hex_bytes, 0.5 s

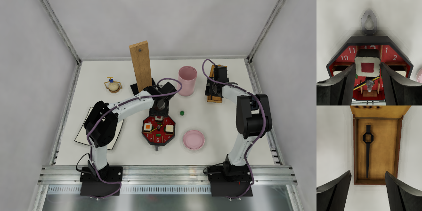R 288 916 597, 9 78 62, 99 -1 -13, 54. L -23 883 441, 2 95 31, 100 1 -9, 41. Camera 970, -3 87 49, 100 3 0

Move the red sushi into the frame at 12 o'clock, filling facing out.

8008008008008008005D27F780082B800800800FFF
